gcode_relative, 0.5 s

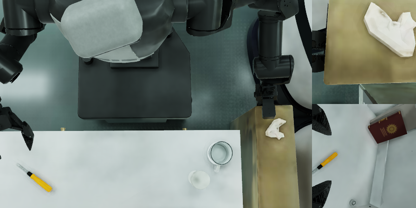R 373 -340 222, 77 22 -60, 27 -96 0, 92. L 166 564 -155, 27 19 -94, 0 -98 -20, 3. Camera 393 103 1426, -15 0 -99, 1 100 0

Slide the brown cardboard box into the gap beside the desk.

T2 G91 G1 X8.0 Y-0.2 Z3.4 A-0.1 B-0.6 C-0.3 S3.9
